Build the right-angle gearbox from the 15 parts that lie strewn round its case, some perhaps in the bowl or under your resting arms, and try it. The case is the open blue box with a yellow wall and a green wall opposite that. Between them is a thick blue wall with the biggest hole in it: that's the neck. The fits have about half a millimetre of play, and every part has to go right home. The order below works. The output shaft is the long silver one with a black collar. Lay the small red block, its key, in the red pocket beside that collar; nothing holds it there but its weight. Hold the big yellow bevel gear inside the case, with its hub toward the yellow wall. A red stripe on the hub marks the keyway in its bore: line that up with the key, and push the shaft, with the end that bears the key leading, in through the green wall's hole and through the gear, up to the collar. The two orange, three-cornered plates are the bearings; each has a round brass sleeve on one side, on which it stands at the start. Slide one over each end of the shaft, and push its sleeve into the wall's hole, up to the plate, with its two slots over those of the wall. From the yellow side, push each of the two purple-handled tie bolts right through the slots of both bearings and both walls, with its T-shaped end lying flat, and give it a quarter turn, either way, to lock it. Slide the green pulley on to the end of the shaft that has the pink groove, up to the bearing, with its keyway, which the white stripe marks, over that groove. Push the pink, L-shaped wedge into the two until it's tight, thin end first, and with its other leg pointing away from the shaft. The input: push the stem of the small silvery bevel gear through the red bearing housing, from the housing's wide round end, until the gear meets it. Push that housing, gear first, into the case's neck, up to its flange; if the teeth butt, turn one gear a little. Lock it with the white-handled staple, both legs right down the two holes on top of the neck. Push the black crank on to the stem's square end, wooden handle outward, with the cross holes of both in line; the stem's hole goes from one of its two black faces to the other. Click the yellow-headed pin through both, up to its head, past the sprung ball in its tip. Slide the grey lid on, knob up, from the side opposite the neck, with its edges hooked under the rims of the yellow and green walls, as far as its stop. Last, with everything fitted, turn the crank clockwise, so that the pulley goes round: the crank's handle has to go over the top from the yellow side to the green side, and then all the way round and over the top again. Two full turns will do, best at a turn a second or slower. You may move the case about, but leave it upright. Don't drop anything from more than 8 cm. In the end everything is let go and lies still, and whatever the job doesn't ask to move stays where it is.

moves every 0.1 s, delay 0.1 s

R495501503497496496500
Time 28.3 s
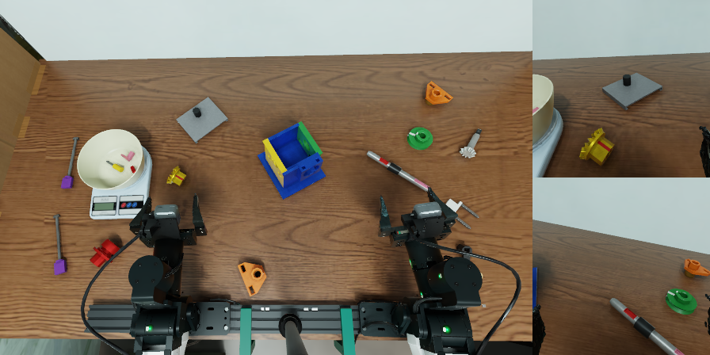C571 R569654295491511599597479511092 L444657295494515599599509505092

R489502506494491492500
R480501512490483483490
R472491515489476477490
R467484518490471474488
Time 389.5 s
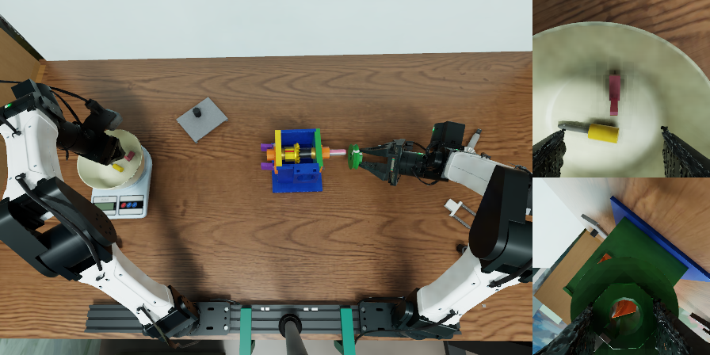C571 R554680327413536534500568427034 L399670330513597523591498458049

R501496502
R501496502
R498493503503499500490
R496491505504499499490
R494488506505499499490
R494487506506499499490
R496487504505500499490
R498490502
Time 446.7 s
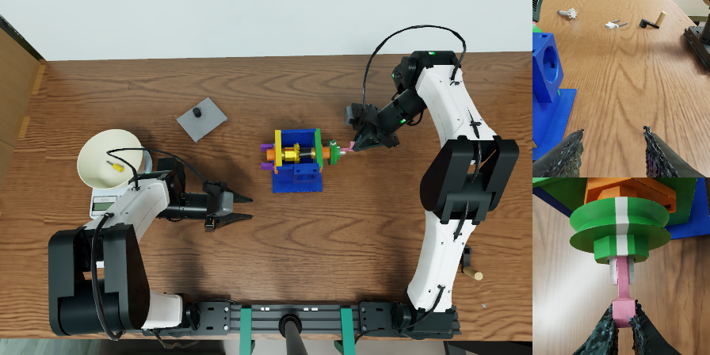C571 R549673330442577475498530595009 L487666291596528500500499400030

R494501501
R492501501
R491501501
R493501500
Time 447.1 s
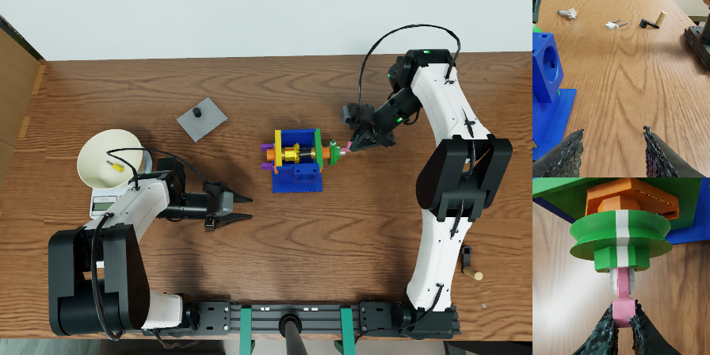C571 R547673330442577473498532595009 L487666291596528500500499400030

R493501500
R493501500
R492500500
R490500500
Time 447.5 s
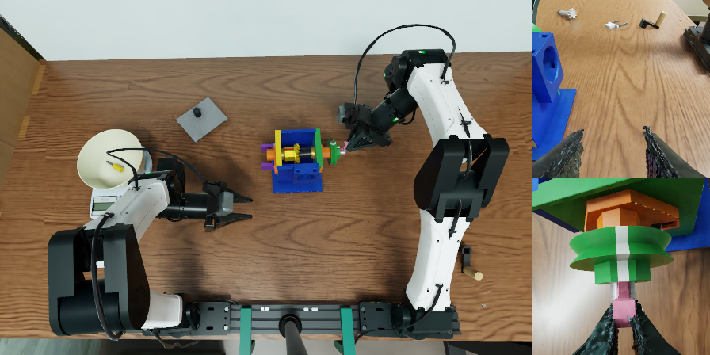C571 R545673330442577473499532595009 L487666291596528500500499400030

R490500500
R491500500
R489500500
R486500500
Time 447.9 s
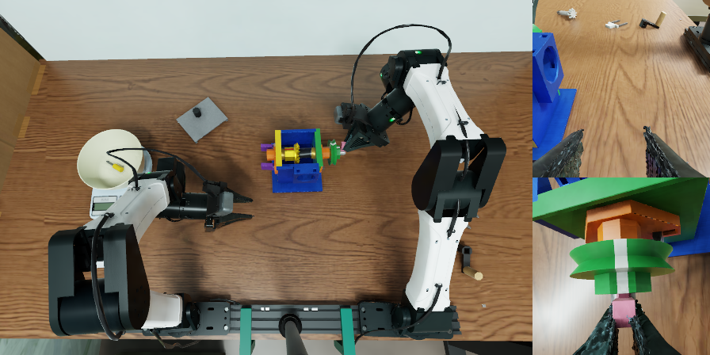C571 R544673330442577473499533594009 L487666291596528500500499400030

R500500500500500500492
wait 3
R490497500501500503492
R484495500500500506492
R479493499500500507492
R480493500500500510492
R480493500500501513492
R480493500500500507492
R479493499500498501492
R479493500500499504492
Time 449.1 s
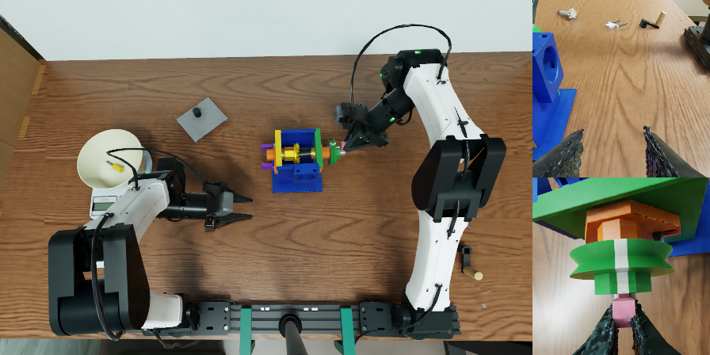C571 R544673330443577473500533594009 L487666291596528500500499400030

R480494500500500508492
R484496499500500508492
R487497499499500507492
R490497499499500506492
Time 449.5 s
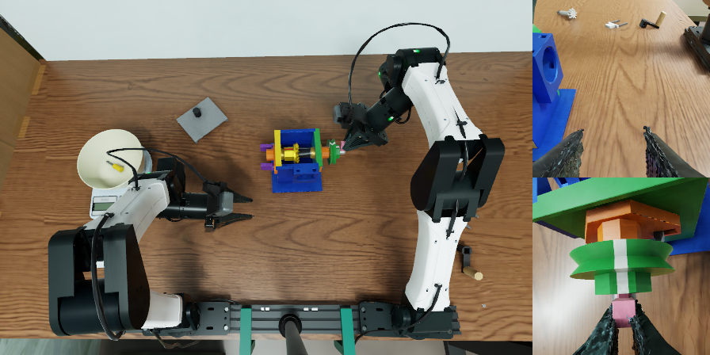C571 R543673331443578473500533594009 L487666291596528500500499400030

R492498499500501505492
R495500500500501504492
R498500499499501503492
R498500499
R497500499
R497500499
R497500499
R497500499
R497500499
R497500499
R497500499
R497500499
R497500499
R497500499
R497500499
R497499499
R498499500
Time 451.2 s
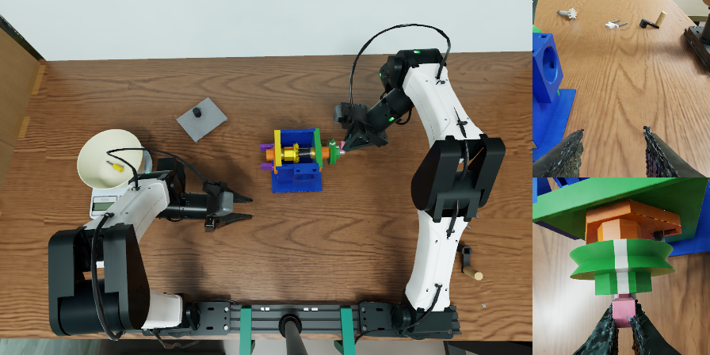C571 R543673330442577473500533594009 L487666291596528500500499400030

R498499500
R498499500500499501514
R498500500500499501508
R499500500501499500515
R503503500501499497508
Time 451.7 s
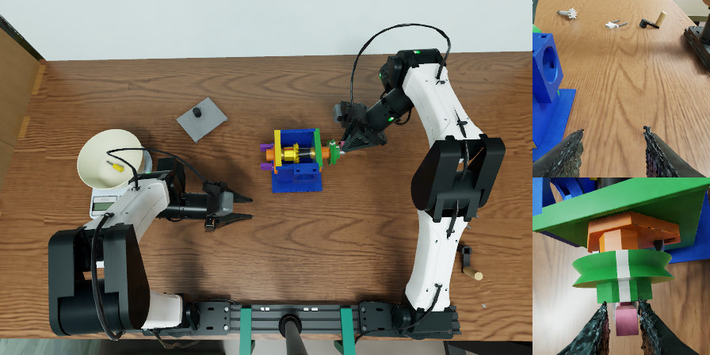C571 R542672331439575473500533594020 L487666291596528500500499400030

R505503499501499496505
R506502498501498496500
R508494500507498496500
R511487503513499495500
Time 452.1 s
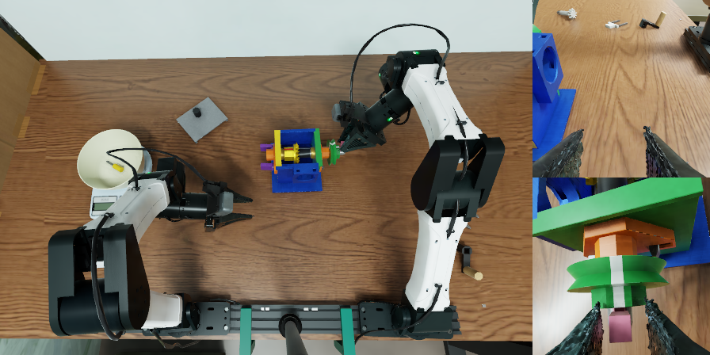C571 R541673332438574475500532595026 L487666291596528500500499400030

R517475504518501495500
R522467507521503494500
R537468504514515492513
R553474504507527491513
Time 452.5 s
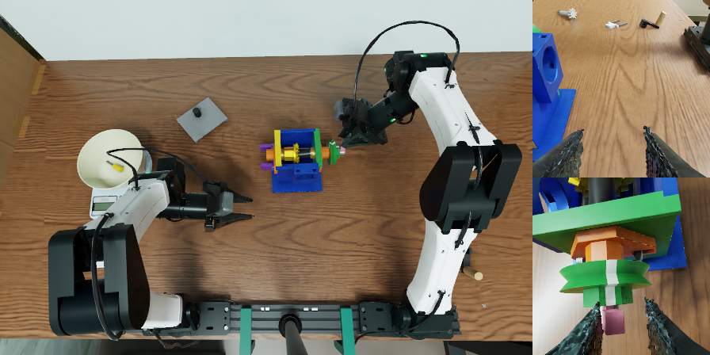C571 R542669334437577489501515599029 L487666291596528500500499400030

R566485502499538490512
R570494501495543490506
R569498499493545490508
R569499499492546490505
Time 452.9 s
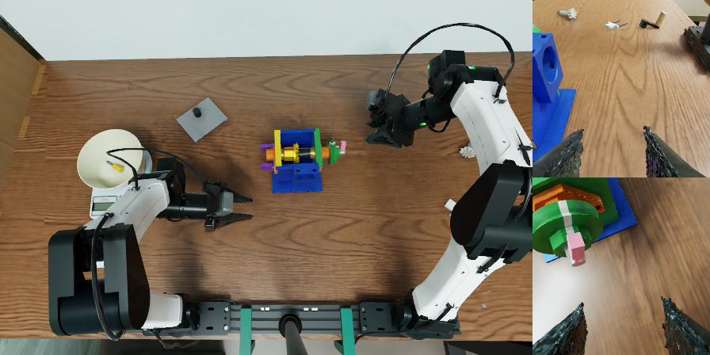C571 R562666337442580517541511591047 L487666291596528500500499400030

R569500499491547490500
R571500499491549491500
R572501498491549491500
R573501497492550491500
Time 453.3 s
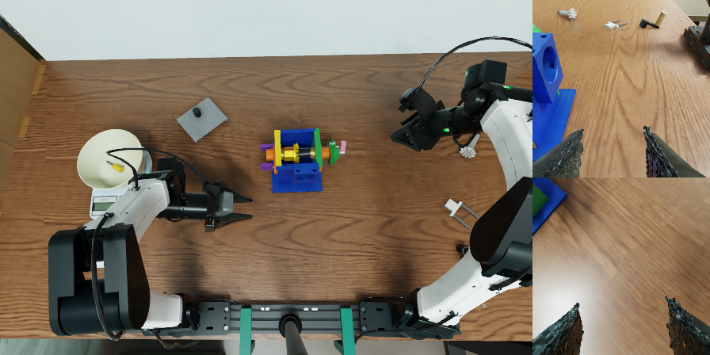C571 R578668339454583533573514567049 L487666291596528500500499400030

R573502497492550491500
R574502496492551491500
R575502496492551490500
R576502495493552490500
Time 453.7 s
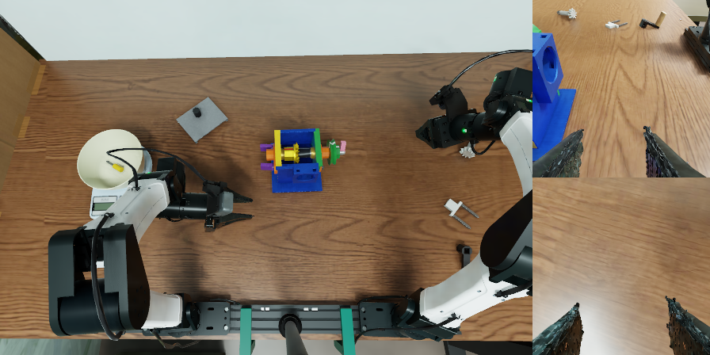C571 R597671340475587543595514527049 L487666291596528500500499400030

R577504494493552490500
R579507493492553491500
R580513494491553491500
R581513498493553490500
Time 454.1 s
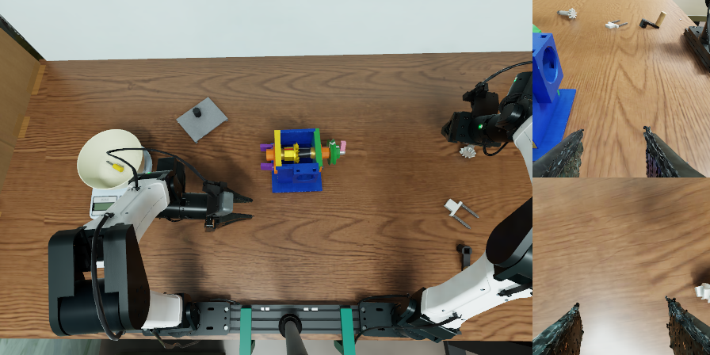C571 R615674340498590543598511481049 L487666291596528500500499400030

R569508498495543489500
R557503496497534489500
R543497496498523490500
R534492496499516490500
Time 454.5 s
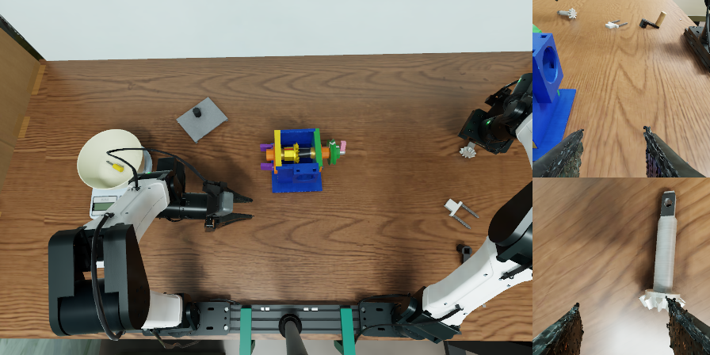C571 R628681340514593535585507448049 L487666291596528500500499400030

R528490497499511490500
R526489497499509491500
R524489497499508491500
R524489497499507491500
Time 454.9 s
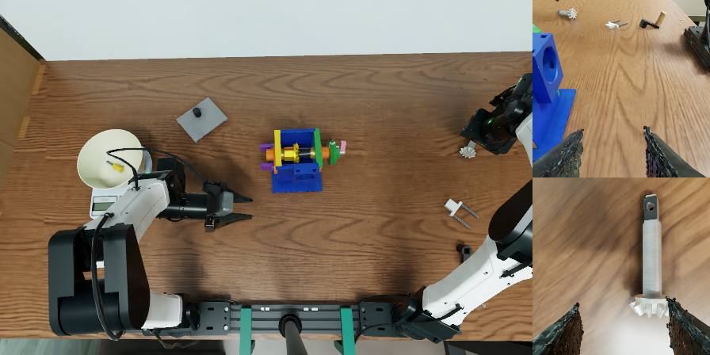C571 R630681340517593534582506442049 L487666291596528500500499400030

R523490497499506491500
R523490497499506491500
R523490497499506491500
R522490496499506492500
R522490496499506492500
R522490496499506492500
R522490496499506492500
R522490496499506492500
R520490497499505492500
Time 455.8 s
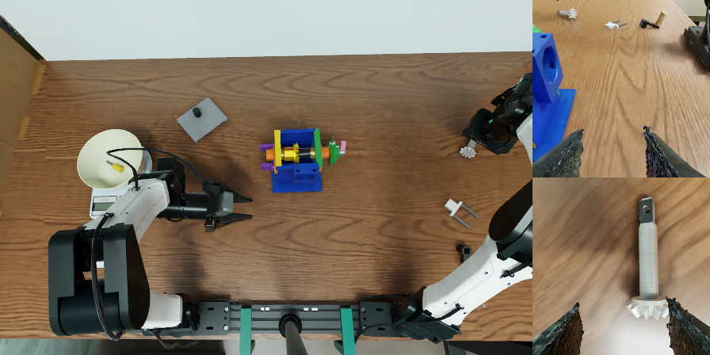C571 R632681340520592534580504441049 L487666291596528500500499400030

R515493498499504493500
R509496498498503496500
R506497498499502497500
R505498499499502497500
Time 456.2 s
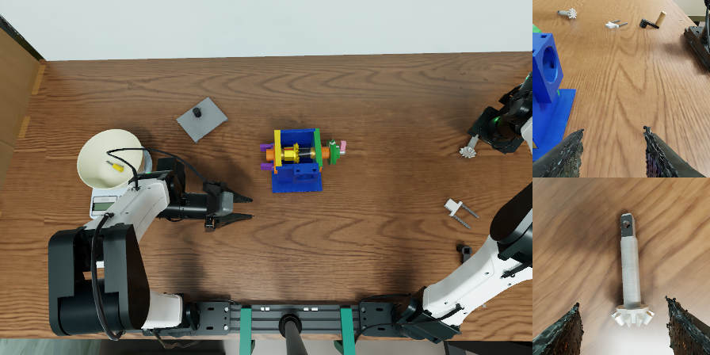C571 R635679340524591533579502439049 L487666291596528500500499400030

R504500497498501498500
R504500497
R503500497
R503500498
R503500498
R503500497
R503500497
R503500497
R504505499
R505510500
R506520503499500498506
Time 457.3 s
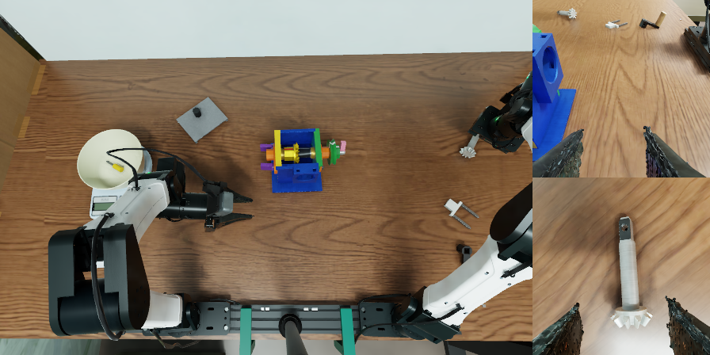C571 R635680340525591533579501438049 L487666291596528500500499400030

R508528505499500498506
R505525500
R503528497496500500500
R503526498
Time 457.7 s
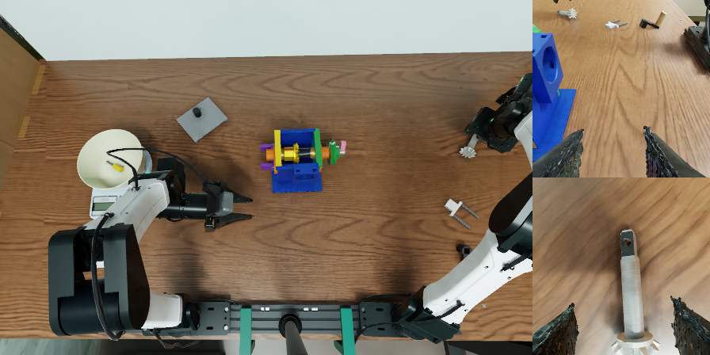C571 R638685344526590535579501438054 L487666291596528500500499400030

R503526497497499500500
R502526496496499500500
R502523495496499500500
R501520496497499500500
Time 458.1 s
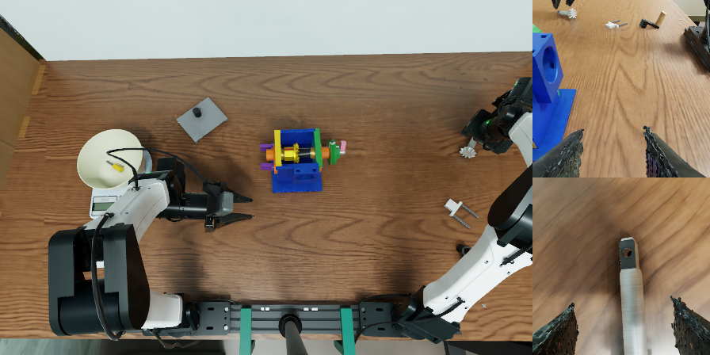C571 R639691345526590534579501438054 L487666291596528500500499400030

R502517496497499500500
R502516496497499500500
R502516497497499500500
R502515499
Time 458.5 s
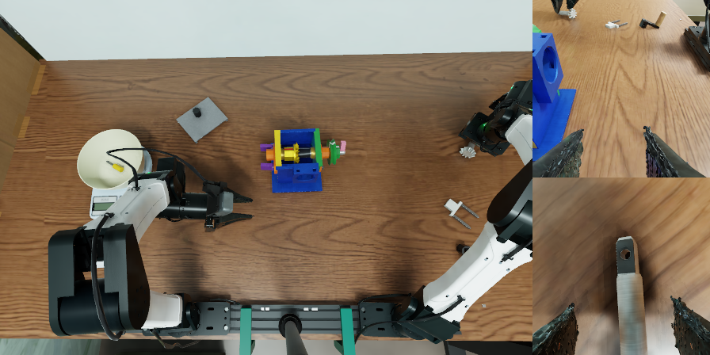C571 R639694345526591534578501438054 L487666291596528500500499400030

R502511499
R502507500
R502503500
R502502500
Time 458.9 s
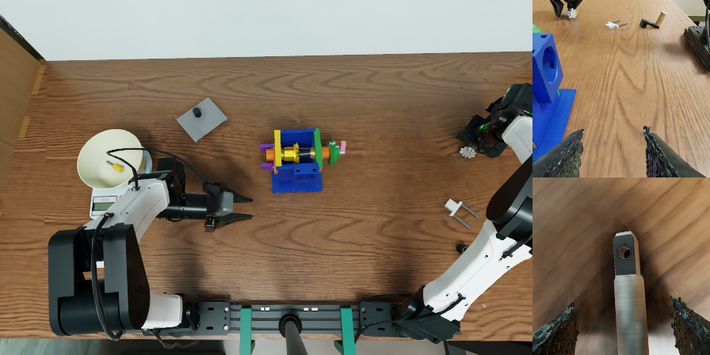C571 R639697345525591533578501438054 L487666291596528500500499400030

R502502500
R502502500
R502502500
R502502499
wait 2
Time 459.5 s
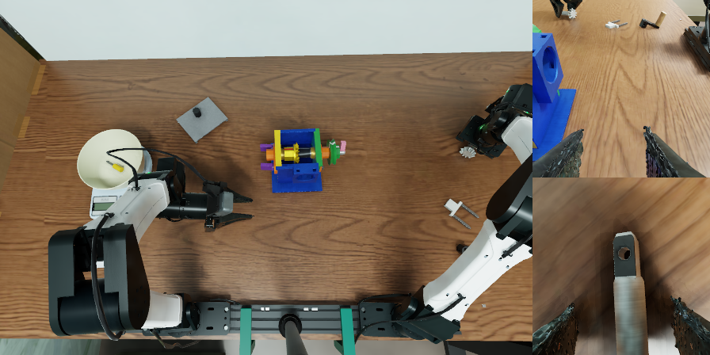C571 R640697345525591533579500439054 L487666291596528500500499400030

hold
R500501499500500499460
R500500499500500499460
R499501498499500500467
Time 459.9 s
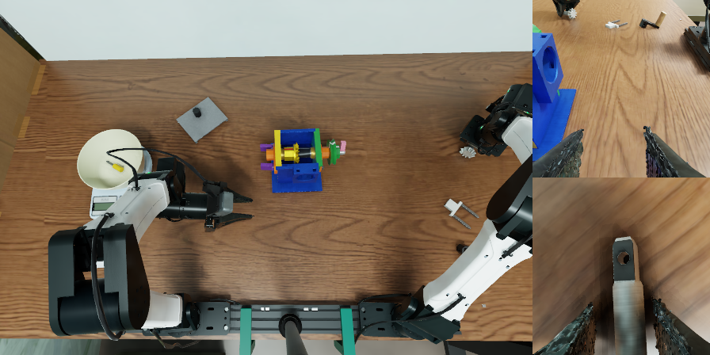C571 R640697346526591534579500439016 L487666291596528500500499400030

R498502497499500500485
R498502497499500500486
R498502497499500500486
R498502497
R498502497
R498502497
R498502497
R498502497
R498502497
R498502497
R498502497
R498502497
R498495497
R498488497
R492473495499497501490
R487457493499494500490
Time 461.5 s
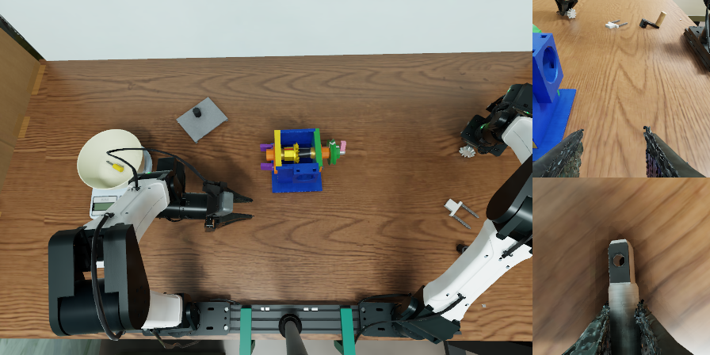C571 R640697344526591532579499439016 L487666291596528500500499400030

R470451489502482499490
R456449487506472499490
R440456482506463500490
R430466483506457500490
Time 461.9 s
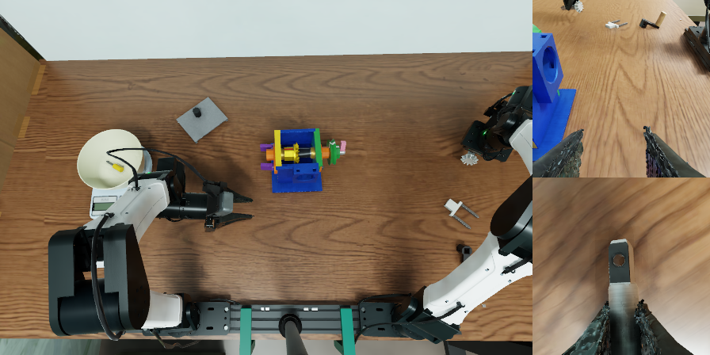C571 R630687335519593533589498455016 L487666291596528500500499400030

R425475481505454501490
R424480479505453501490
R425481479506453502490
R425481478506453502490
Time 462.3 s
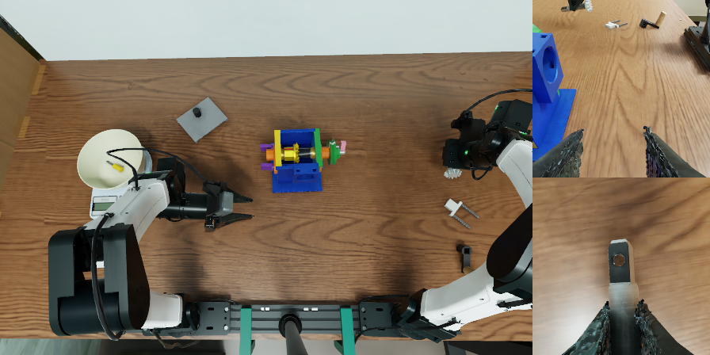C571 R608684326502593537600499498016 L487666291596528500500499400030

R424483476506453502490
R423485474505453503490
R424487472505453503490
R425488472505454504490
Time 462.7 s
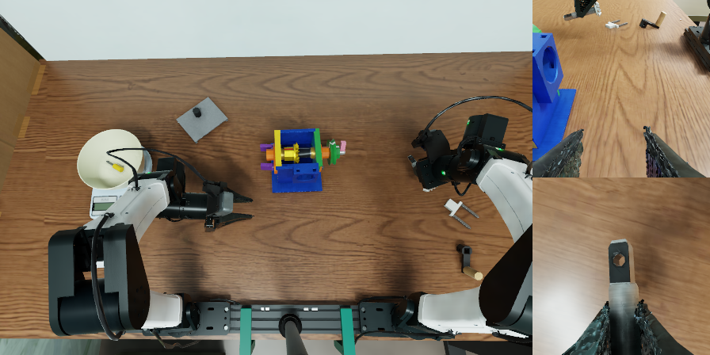C571 R586683317483593534590501543016 L487666291596528500500499400030

R425490470505454504490
R425491470505454504490
R425492468504455504490
R426493467504456505490
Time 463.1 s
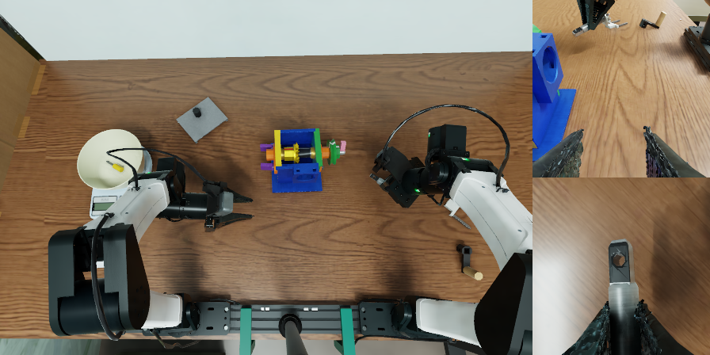C571 R566683308470592524565501576016 L487666291596528500500499400030

R428495466503457505490
R429497465502457505490
R431502464502459505490
R433508464501460505490
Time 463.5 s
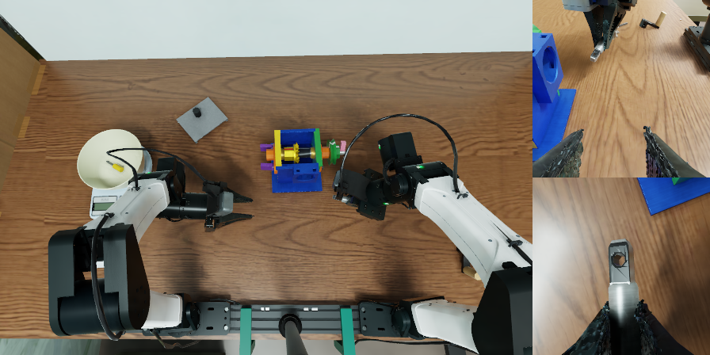C571 R543683298461592509524500597016 L487666291596528500500499400030

R449521471499470505490
R464529479498478504490
R481525485497488504490
R489517488497493503490
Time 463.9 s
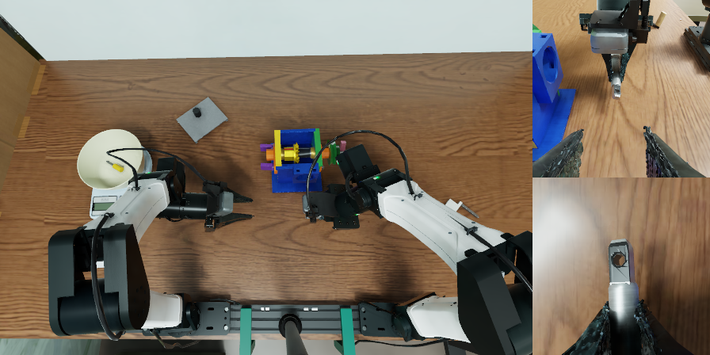C571 R529691291459591498493499600016 L487666291596528500500499400030

R492508491497496504490
R491503493497497504490
R491500493497498504490
R492499493498498504490
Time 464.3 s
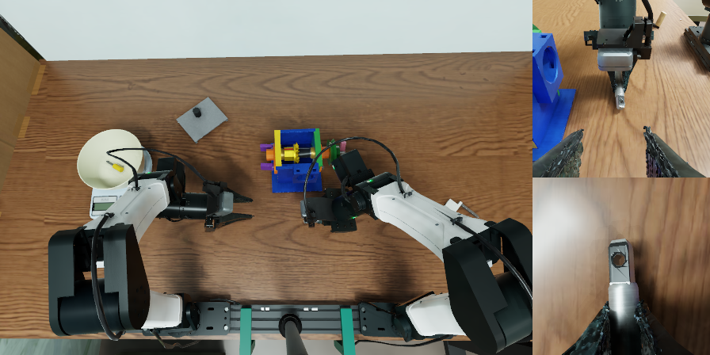C571 R528695291460591497490499600016 L487666291596528500500499400030

R492498493498498504490
R492497493498498504490
R491497494498498504490
R491497494498498504490
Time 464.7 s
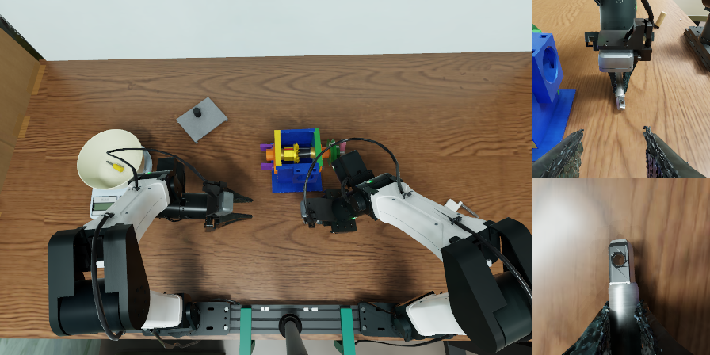C571 R528696290460591497490499600016 L487666291596528500500499400030

R491497494498498504490
R492497494498498504490
R492497494498498504490
R493497495498499503490
R494497496498499503490
R494497496498499503490
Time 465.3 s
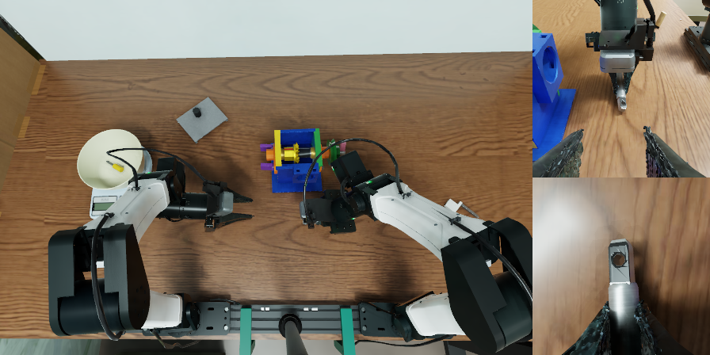C571 R528695290459591496490500599016 L487666291596528500500499400030

R494497496498499503490
R494497496498499503490
R495497497498499502490
R495497497
R495497497
R495497497
R495497497
R495497498
R496498500
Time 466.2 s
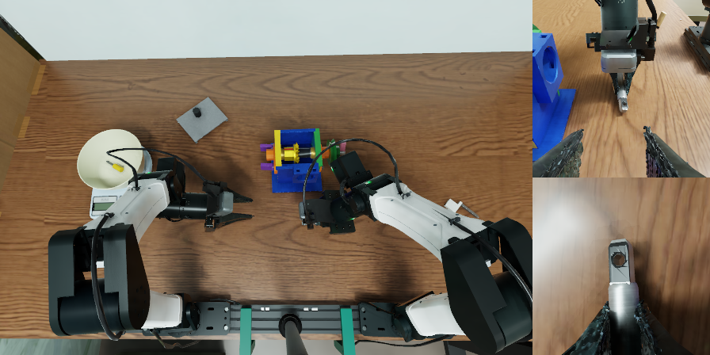C571 R527695289458591495489500599016 L487666291596528500500499400030

R497498501
R498498501
R498498501
R498498501
R498500501
R499502501
R499504501
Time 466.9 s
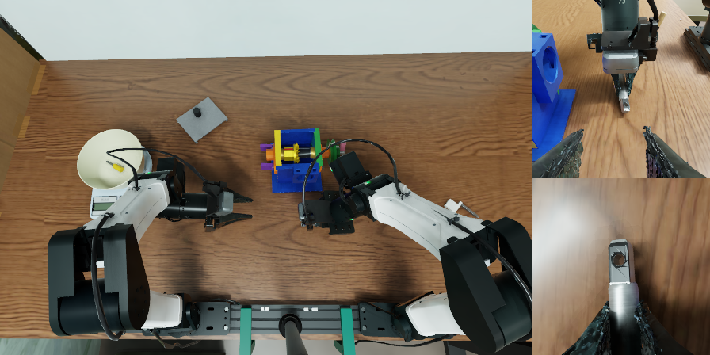C571 R526695289457590494488501599016 L487666291596528500500499400030

R499506501
R499506502
R499507500
R500505499
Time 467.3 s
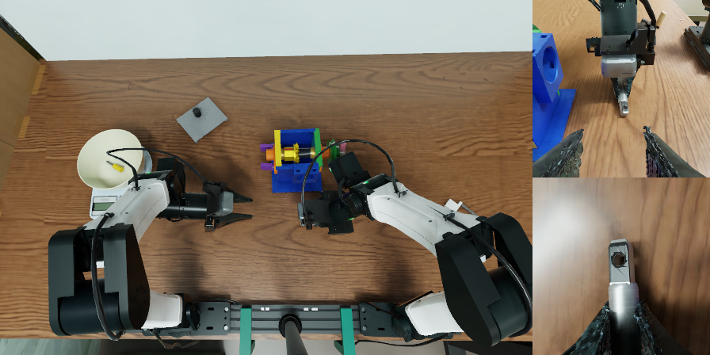C571 R526697289457590494488501599016 L487666291596528500500499400030

R500504498
R500500500
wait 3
R500500500500500500514
R500500500500500500511
R500500500500500500508
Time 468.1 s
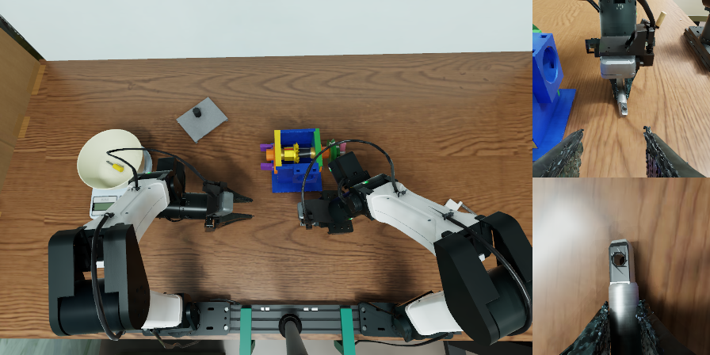C571 R526697289457590494488501599026 L487666291596528500500499400030

hold
hold
hold
R500500500500500500511
R500500501500500500511
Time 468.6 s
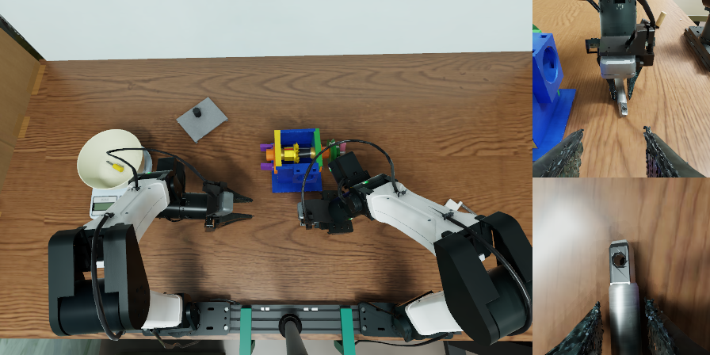C571 R526697289457590494488501599029 L487666291596528500500499400030

R500500500500500500505
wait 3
R500499501
R501498501
R503487501
R505477502
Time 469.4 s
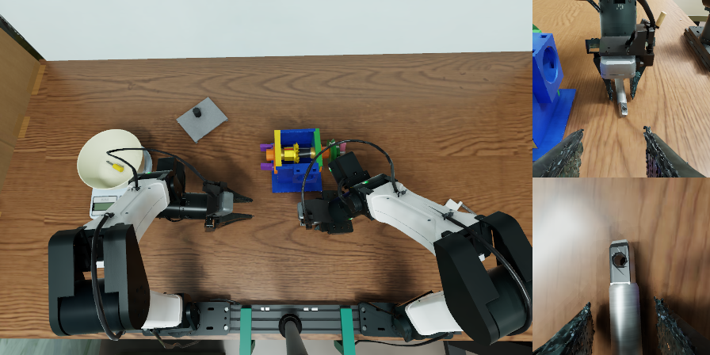C571 R526697289457590493488502599036 L487666291596528500500499400030

R507462509503501500500
R507451517507502501500
R524451525507507495508 L509505500500500503506
R540456529505512489508 L518510500500499506506
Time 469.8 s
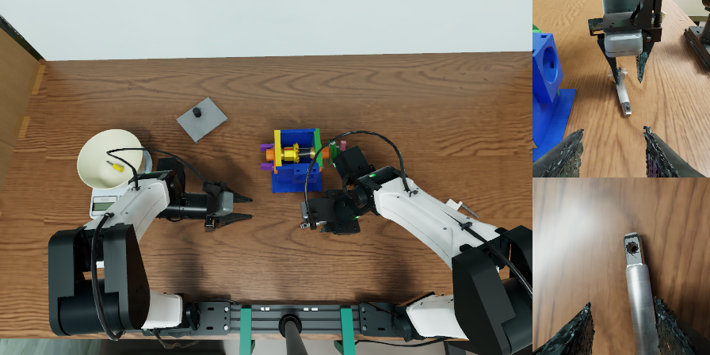C571 R530686287460591488490508599040 L487667292596528502501504400033

R558469534503517482508 L536517493493496512515
R568478535503519477505 L548524489486493517513
R575486532501520474500 L552532487478488520508
R579493527499521472500 L550540491476484523500
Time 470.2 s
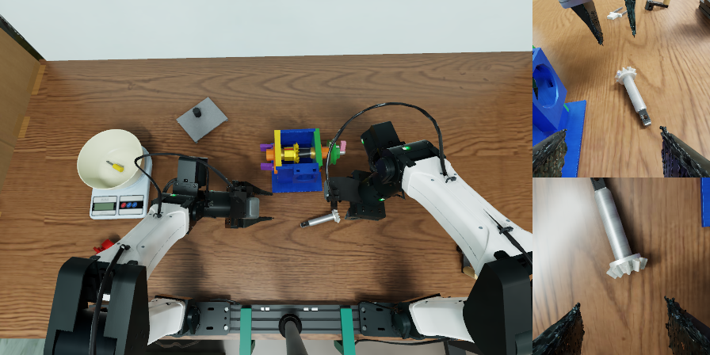C571 R546678294473596492508511599048 L500670292593537502496517402049

R582498522497521471500 L546543497480482525500
R583499519496521471500 L544544502485482525500
R585499516495521471500 L531535508491483521500
R586499512494521471500 L522520515497485515500
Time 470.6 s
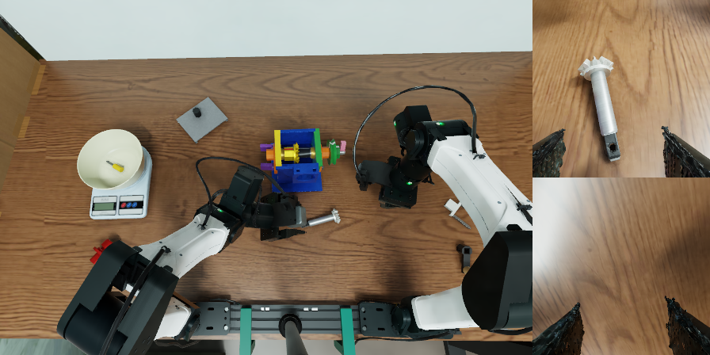C571 R572678301499599487535513593048 L519684286580559500502497400050

R587501508493521470500 L511508517501489509500
R586502505493520470500 L507503514502492506500
R585507501492519470500 L504500511502495503500
R583511498492518471500 L504499508502497502500
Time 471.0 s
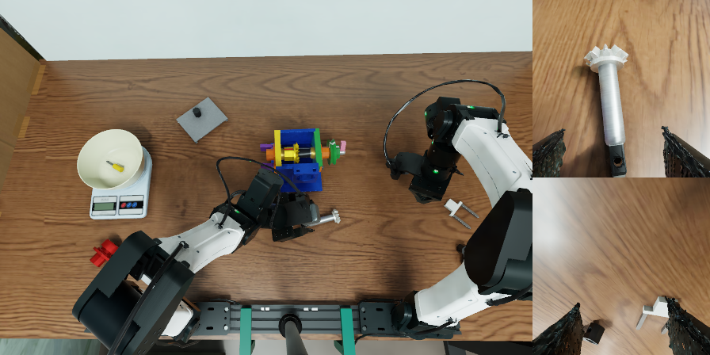C571 R593680302516596477554510583048 L521687288576565505510497400050

R566515497493514476500 L504498507502498501500
R550516498496510481500 L504498507
R531508502499505486500 L504498506
R521500502500503490500 L504497506
